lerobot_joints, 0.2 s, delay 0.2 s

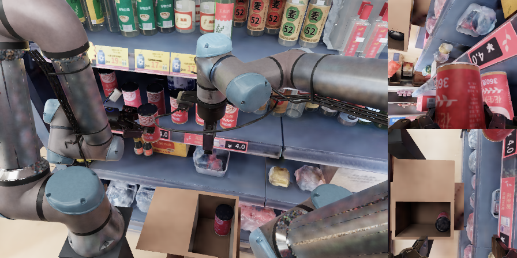R joints 123 -109 128 -111 -92 129, 214 -12 -171, 4 -2 -100, 100 -8 4, 88. L joints 90 -67 156 -218 -153 48, 328 194 -212, 28 -90 -34, 95 30 -1, 66. Camera -328 -6 373, 74 6 -67, 8 -100 0
{"right_j1.pos": 123.1, "right_j2.pos": -109.4, "right_j3.pos": 128.3, "right_j4.pos": -110.7, "right_j5.pos": -91.9, "right_j6.pos": 128.6, "right_grip.pos": 100, "left_j1.pos": 89.7, "left_j2.pos": -66.7, "left_j3.pos": 155.7, "left_j4.pos": -218.4, "left_j5.pos": -153.1, "left_j6.pos": 47.8, "left_grip.pos": 75}

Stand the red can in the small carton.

{"right_j1.pos": 121.6, "right_j2.pos": -108.9, "right_j3.pos": 122.6, "right_j4.pos": -104.6, "right_j5.pos": -90.2, "right_j6.pos": 127.1, "right_grip.pos": 100, "left_j1.pos": 83.0, "left_j2.pos": -64.5, "left_j3.pos": 157.1, "left_j4.pos": -226.8, "left_j5.pos": -150.8, "left_j6.pos": 42.4, "left_grip.pos": 28}
